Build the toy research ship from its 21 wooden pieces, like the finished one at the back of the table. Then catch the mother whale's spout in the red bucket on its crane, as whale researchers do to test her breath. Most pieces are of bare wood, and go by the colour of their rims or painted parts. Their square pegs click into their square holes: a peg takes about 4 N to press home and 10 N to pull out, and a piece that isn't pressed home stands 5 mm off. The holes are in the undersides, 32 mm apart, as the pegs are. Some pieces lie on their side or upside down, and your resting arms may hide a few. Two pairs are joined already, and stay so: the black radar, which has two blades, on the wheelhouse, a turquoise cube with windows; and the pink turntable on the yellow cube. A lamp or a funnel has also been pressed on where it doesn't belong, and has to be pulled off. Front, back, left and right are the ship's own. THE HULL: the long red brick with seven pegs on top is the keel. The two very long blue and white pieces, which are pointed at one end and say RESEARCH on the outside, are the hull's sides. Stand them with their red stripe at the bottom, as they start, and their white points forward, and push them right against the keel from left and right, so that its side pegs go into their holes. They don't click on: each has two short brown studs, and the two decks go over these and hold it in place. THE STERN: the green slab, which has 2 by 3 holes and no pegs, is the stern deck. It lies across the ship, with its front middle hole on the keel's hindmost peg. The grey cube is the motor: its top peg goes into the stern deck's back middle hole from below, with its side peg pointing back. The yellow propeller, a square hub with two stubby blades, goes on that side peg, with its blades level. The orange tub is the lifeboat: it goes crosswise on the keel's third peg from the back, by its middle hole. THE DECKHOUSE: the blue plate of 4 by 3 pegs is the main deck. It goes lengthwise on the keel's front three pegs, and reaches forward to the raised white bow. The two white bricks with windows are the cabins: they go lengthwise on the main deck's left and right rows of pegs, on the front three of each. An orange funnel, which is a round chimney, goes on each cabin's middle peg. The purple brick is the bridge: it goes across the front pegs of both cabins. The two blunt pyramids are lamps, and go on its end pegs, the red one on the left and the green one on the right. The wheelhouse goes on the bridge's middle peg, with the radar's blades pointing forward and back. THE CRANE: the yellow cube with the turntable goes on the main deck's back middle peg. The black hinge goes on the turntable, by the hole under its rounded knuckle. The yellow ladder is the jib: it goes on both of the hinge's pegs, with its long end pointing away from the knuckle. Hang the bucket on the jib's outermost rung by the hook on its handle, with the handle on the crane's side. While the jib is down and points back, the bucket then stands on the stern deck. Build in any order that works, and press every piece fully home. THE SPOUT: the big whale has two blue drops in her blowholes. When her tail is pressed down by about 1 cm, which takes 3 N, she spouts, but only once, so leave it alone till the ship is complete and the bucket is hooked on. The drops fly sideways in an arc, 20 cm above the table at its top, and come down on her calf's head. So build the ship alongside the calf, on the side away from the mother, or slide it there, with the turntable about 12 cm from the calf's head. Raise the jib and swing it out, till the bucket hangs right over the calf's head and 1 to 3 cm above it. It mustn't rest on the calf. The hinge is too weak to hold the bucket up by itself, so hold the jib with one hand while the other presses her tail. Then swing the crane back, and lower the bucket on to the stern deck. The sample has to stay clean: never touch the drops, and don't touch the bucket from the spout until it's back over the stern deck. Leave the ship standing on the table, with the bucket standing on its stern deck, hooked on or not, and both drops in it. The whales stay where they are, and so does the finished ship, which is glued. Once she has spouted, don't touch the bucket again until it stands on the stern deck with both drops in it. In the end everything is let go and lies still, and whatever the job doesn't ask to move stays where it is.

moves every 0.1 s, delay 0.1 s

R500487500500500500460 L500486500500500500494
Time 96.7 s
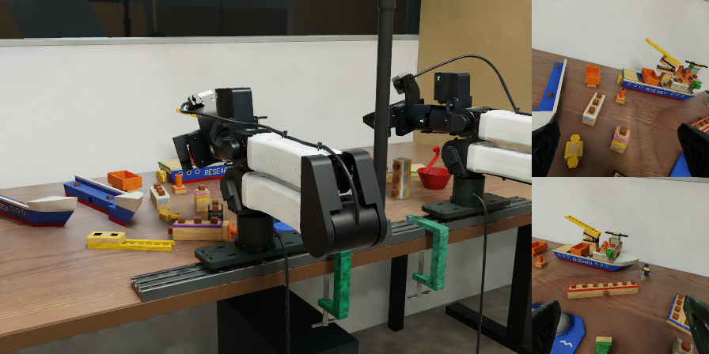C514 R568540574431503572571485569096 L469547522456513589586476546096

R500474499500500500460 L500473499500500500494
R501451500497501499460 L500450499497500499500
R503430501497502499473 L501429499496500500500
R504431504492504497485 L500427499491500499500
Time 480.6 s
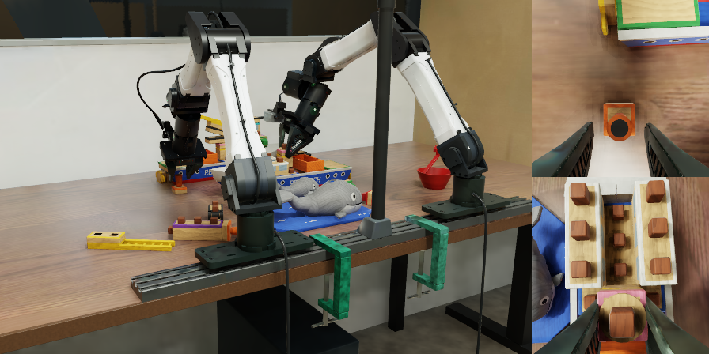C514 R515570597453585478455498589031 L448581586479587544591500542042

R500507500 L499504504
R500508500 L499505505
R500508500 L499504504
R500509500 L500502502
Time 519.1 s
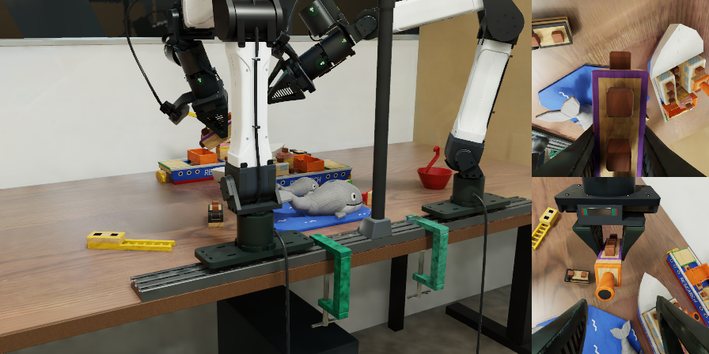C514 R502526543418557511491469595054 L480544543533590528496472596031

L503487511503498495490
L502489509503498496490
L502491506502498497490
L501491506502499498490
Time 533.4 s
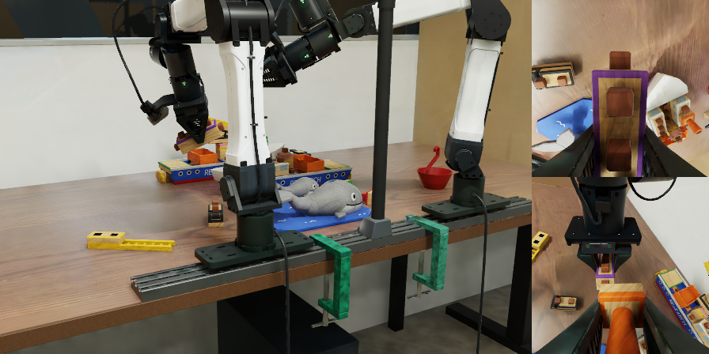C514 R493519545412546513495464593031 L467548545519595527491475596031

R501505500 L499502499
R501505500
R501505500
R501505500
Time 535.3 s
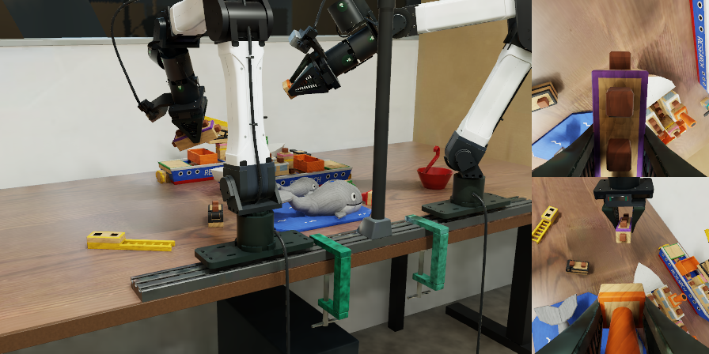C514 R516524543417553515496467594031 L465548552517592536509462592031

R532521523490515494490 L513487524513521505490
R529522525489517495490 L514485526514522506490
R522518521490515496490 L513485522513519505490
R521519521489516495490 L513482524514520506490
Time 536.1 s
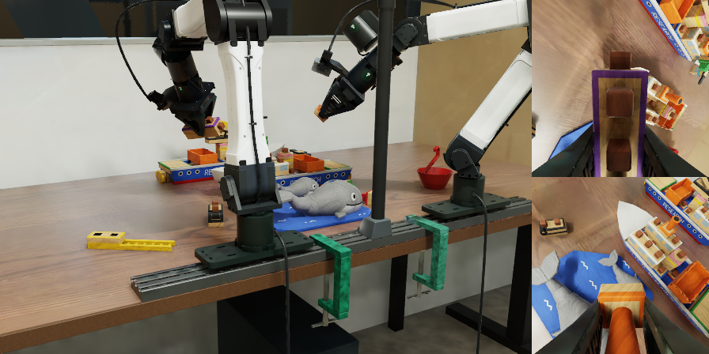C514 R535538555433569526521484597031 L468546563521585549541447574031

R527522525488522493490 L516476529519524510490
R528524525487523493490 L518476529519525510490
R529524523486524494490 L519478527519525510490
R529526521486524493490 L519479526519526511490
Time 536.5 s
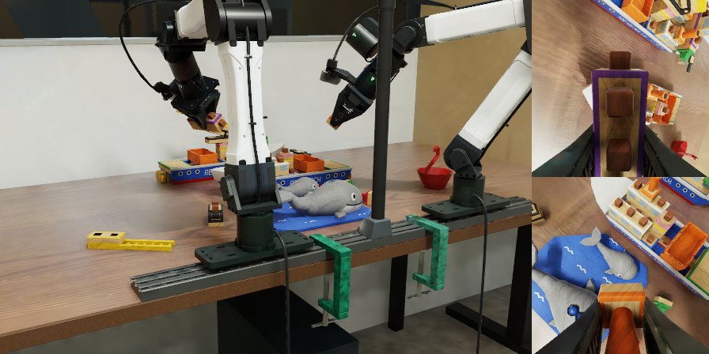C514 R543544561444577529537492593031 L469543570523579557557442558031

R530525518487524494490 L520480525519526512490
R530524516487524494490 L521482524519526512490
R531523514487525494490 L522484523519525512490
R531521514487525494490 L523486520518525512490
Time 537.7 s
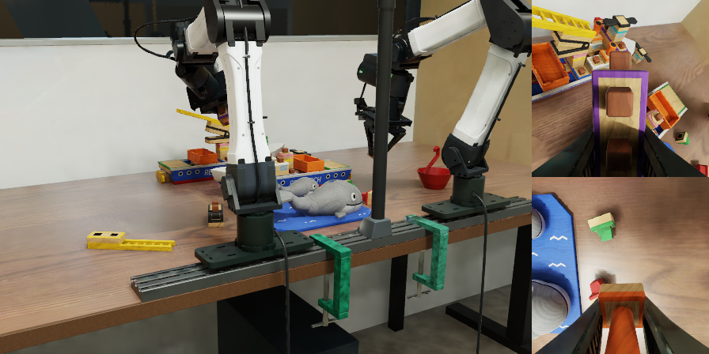C514 R570565571484597518589507545031 L478537588536554577591462484031

R512517532492525495490 L529498506517522514490
R512518536493526495490 L529499505517522514490
R514522536494526495490 L529499504518522514490
R514525536494525495490 L529499502518521514490
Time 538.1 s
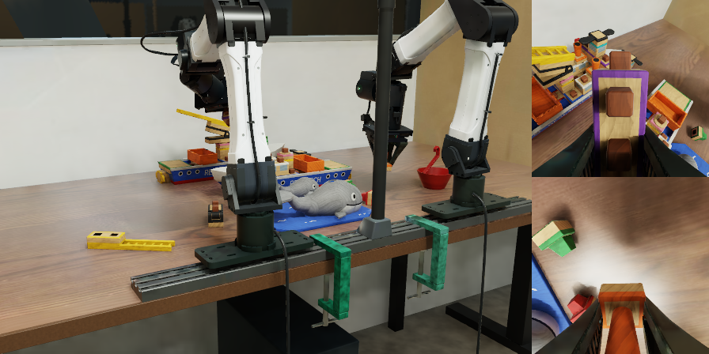C514 R575574577495600506597504522031 L483537591541545579591481463031

R513527531496521496490 L530499501518521514490
R511529527497518497490 L531498500518521514490
R507527520500513498490 L531498499519520514490
R504526515501509498490 L530498498519520515490
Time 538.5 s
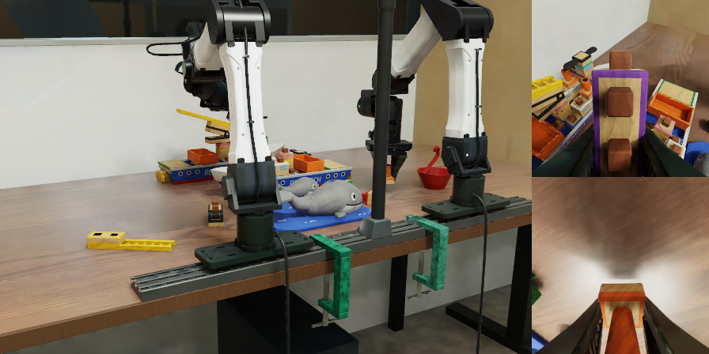C514 R579584583499600499600501503031 L488536593548537580585503448031

R503517510501506499490 L530500497519519515490
R507512503499504498490 L530500497519519515490
R507507503500504498490 L530501495519519514490
R506506504500504498490 L530501494519518514490
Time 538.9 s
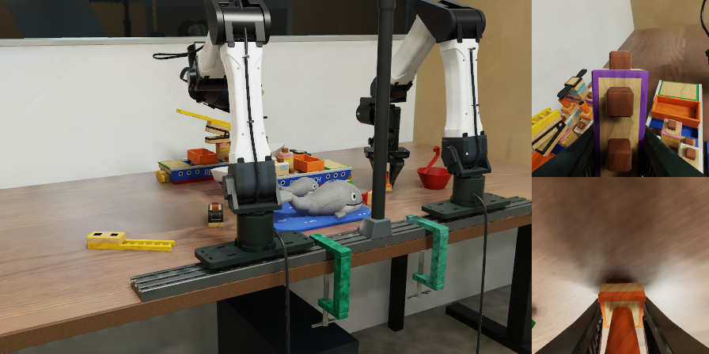C514 R578588586499600500600501500031 L493536594554528579575527440031

R506505504500503498490 L529501493520518515490
R506505503500503498490 L530501493520517515490
R505504503500503498490 L529502493520517515490
R503503502 L529503492520517514490
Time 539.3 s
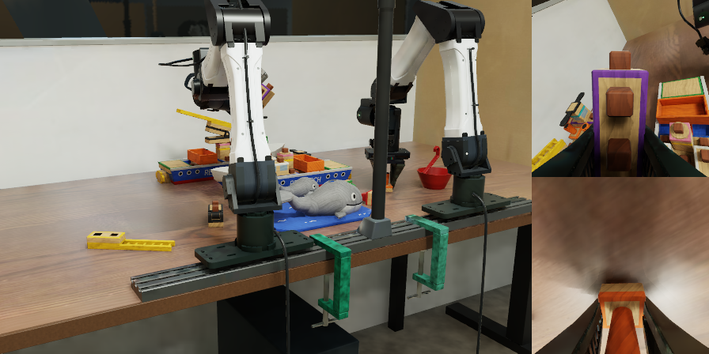C514 R579589586500600500600500498031 L498535593560520577561550439031

R502502501 L529504491520517514490
R502501501 L529505489520516514490
R502501501 L529504488521516514490
R502501501 L528504488521515514490
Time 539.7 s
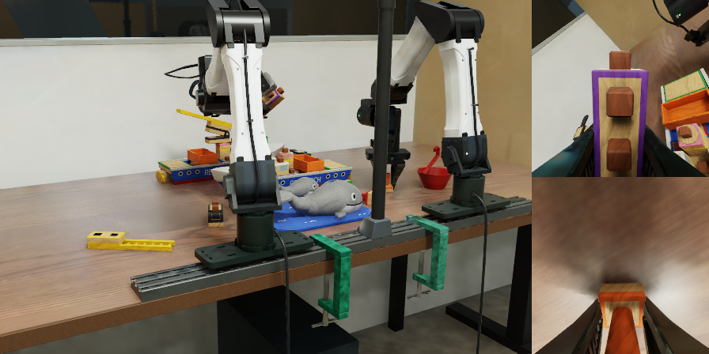C514 R579589586500600500600500497031 L504536592568512573543573448031

R502501501 L528505487521515514490
R501501501 L528506486521514514490
R501501501 L527506485521514514490
R501501501 L527506485521514514490
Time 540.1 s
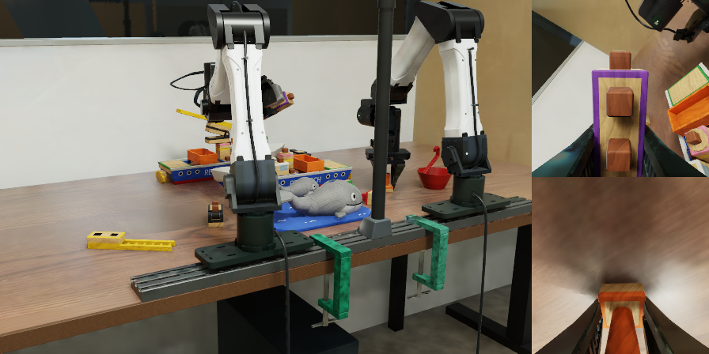C514 R579589586500600500600500497031 L509536589574506567527589463031

R502501501 L526506484522514513490
R502501501 L525506484521513512490
R501501501 L521507486514511509490
R501501501 L519506487512509508490
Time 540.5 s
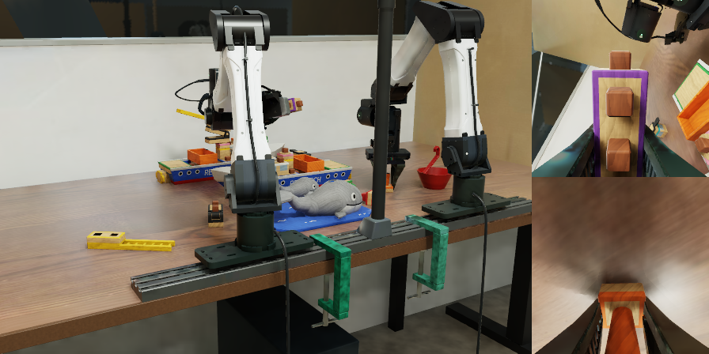C514 R579589586500600500600500497031 L513537587579501562515597479031

R501501501 L517503488512508507490
R502501501 L518504489512508507490
R501501501 L516505490509508506490
R501501501 L516505490509508506490
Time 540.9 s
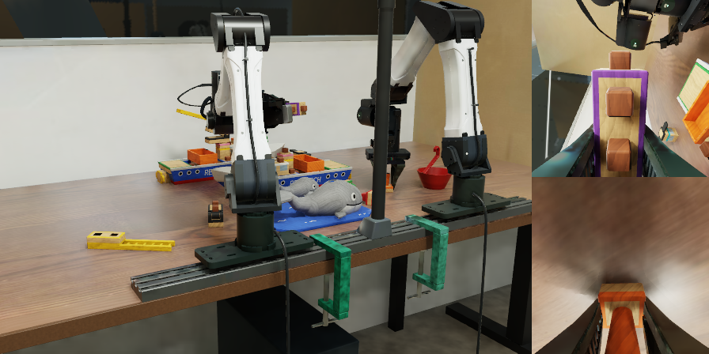C514 R579589586500600500600500497031 L516538584582499558507599492031

R501501501 L516504489510507506490
R501501501 L515504490508507504490
R501501501 L513504492504506503490
R501501501 L510504494501505502490
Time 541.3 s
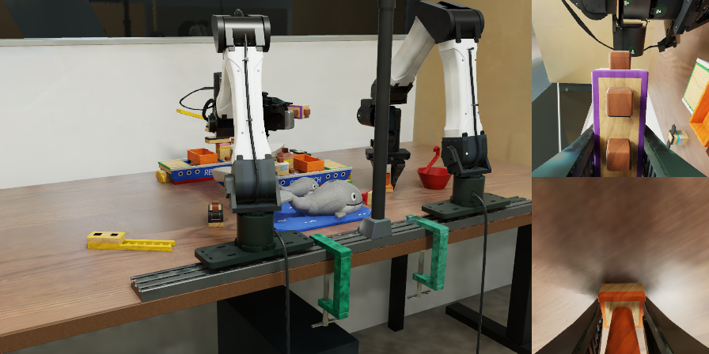C514 R579589586500600500600500497031 L518538583583498555502600500031

R501501501 L510503495501504501490
R501501501 L510502495501504501490
R501501501 L509502495500504501490
R501501501 L508502496500503500490
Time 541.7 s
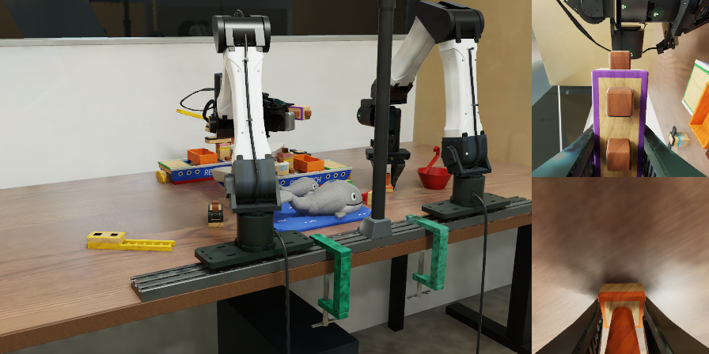C514 R579589586500600500600500497031 L519538582584498554502600501031

R501501501 L504501498
R501501501 L502500499
R501501501
R502501501
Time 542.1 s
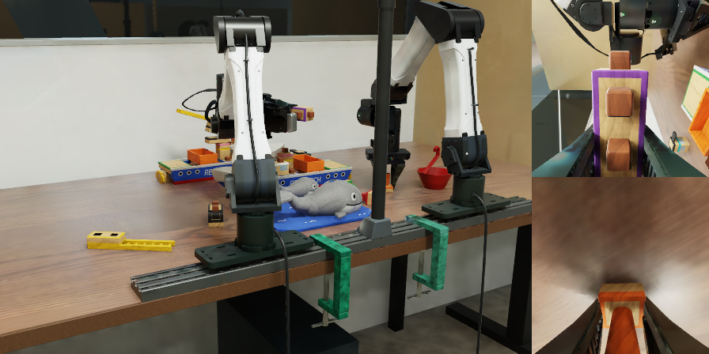C514 R579589586500600500600500497031 L520539581585498552501600501031

R501501501
R501500501
R501500501
R501500501500500499518
R501500501500500500518
R501499501501500500512
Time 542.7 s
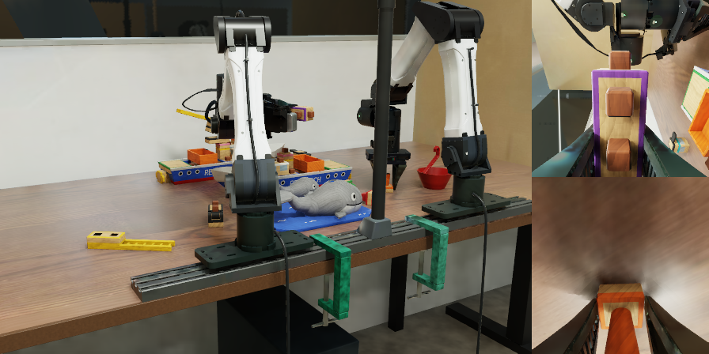C514 R580590586501600500600499497042 L520539581585498552502600501031

R498496502
R497497501
R497497501
R497497501
R498497501
R497493501
R497489501
R497487502
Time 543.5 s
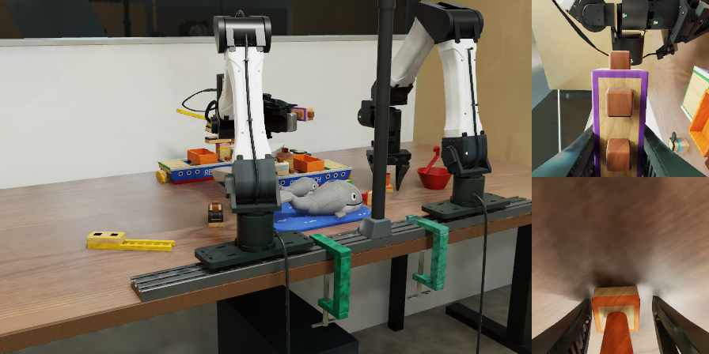C514 R580590587502600501600498496048 L520539581585498552502600501031

R497486503
R496482505
R495479507
R495473507
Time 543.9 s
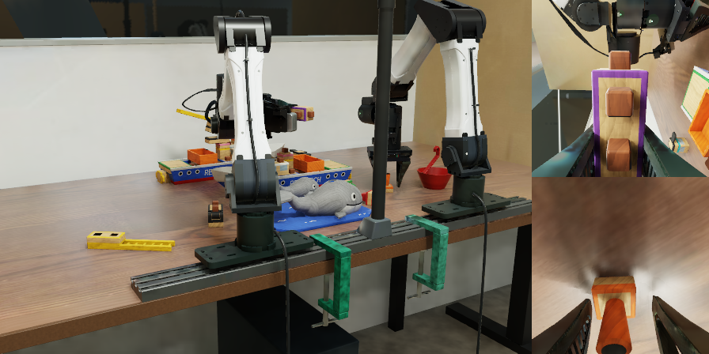C514 R580586586502600499600498496048 L520539581585498552502600501031

R495469507502499502500
R489466505504493503500
R484466504506488504500
R479473501507481504508
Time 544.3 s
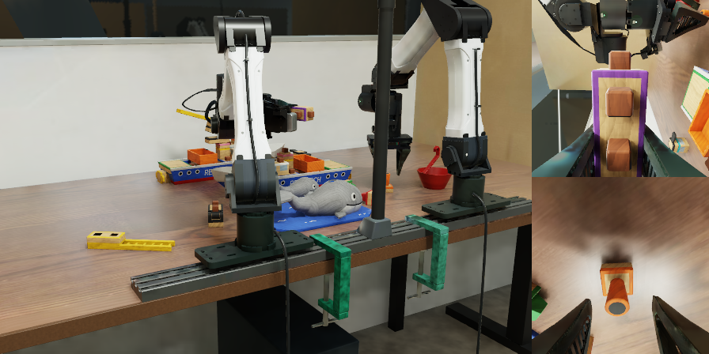C514 R580579587502600501600498498048 L520539581585498552502600501031

R474480498507476505508
R473488497507473504500
R473492495507473504500
R473496493507472504500
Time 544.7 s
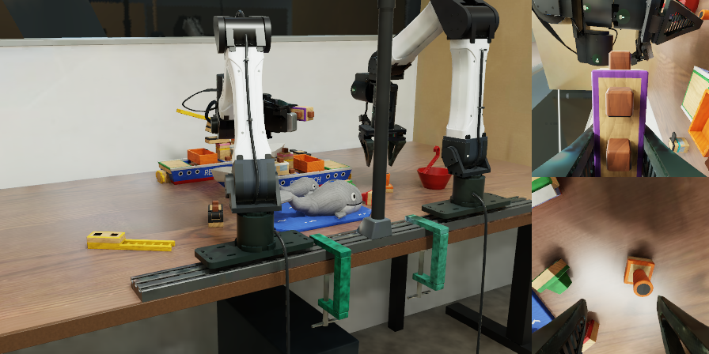C514 R572573587496599510598502522055 L520539581585498552502600501031

R476501489506472503500
R477504487505472502500
R478504486505472502500
R478505486506473502500
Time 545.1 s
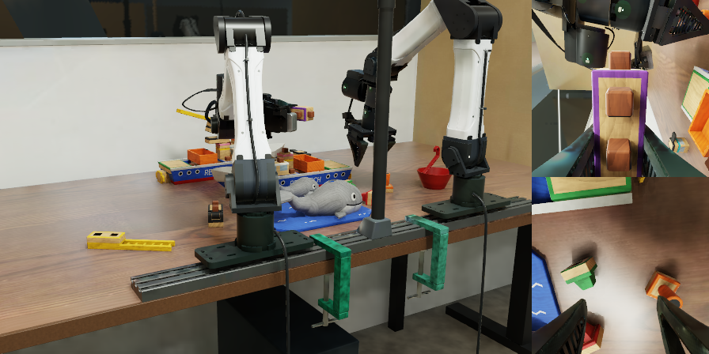C514 R565574585490598516590502543055 L520539581585498552502600501031

R480505486505475502500
R484505487503479501500
R489507490502485501500
R492508493501489501500
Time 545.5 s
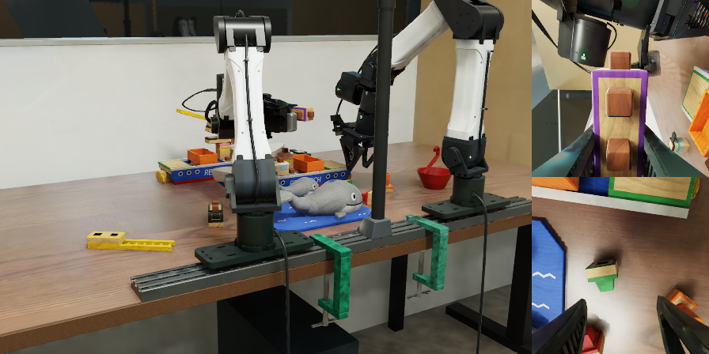C514 R559576583484597520578500563055 L520539581585498552502600501031

R494510493500492500500
R494510493499493500500
R494512493499493500500
R495514493498494499500
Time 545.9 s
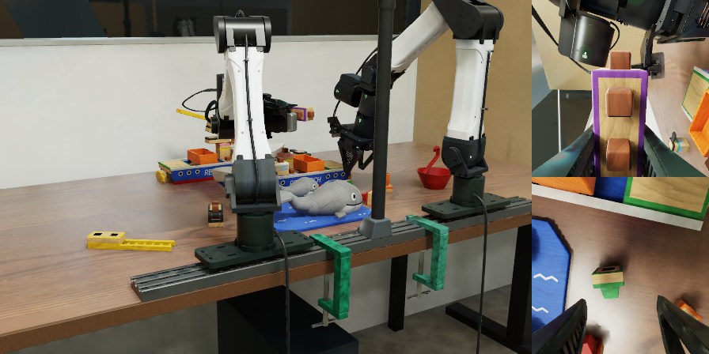C514 R558577583482596522575499566055 L520539581585498552502600501031

R496514492497494499500
R498513492497495498500
R498510492497495498500
R498509492497496499500
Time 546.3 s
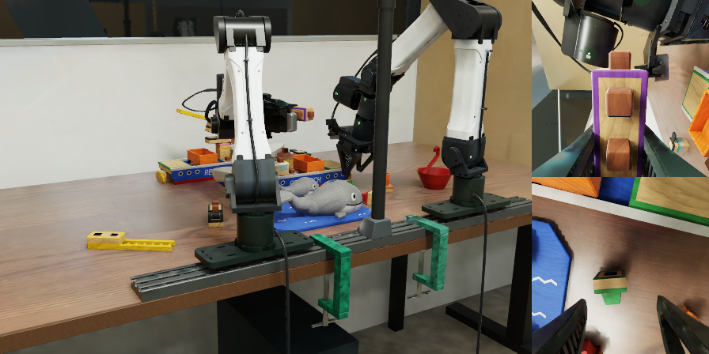C514 R557578584481596522574499568055 L520539581585498552502600501031

R499509492497496499500
R499509492497497499500
R499507493497497499500
R499504496
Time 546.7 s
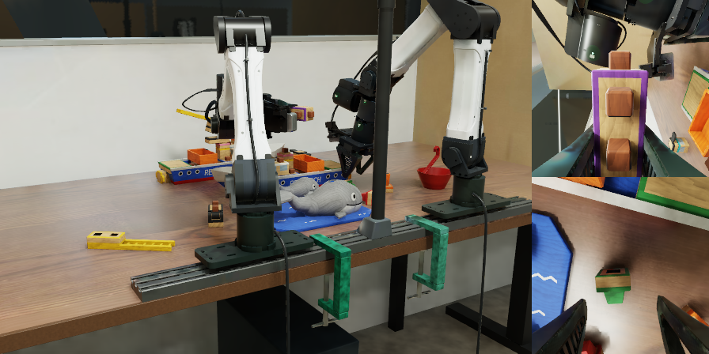C514 R557580582482596520572499569055 L520539581585498552502600501031

R499502498
hold
hold
hold
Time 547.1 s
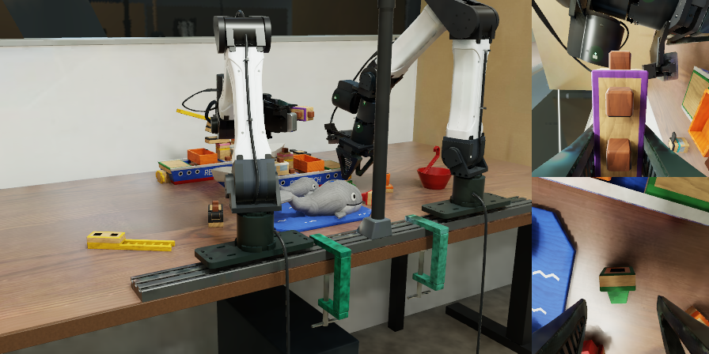C514 R557580582481596519571500570055 L520539581585498552502600501031

hold
R498506501
R496511501
R497513500
R498512500
R499509502
